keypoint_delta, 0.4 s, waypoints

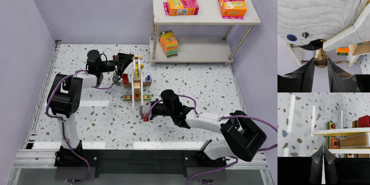R 21 859 407, -87 42 26, -4 -59 80, 0. L -34 750 623, 99 -2 12, 1 100 1, 26. Camera 961, 0 87 49, 100 -1 0

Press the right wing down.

R501500500499500498499500498 L499516496498478502499530504
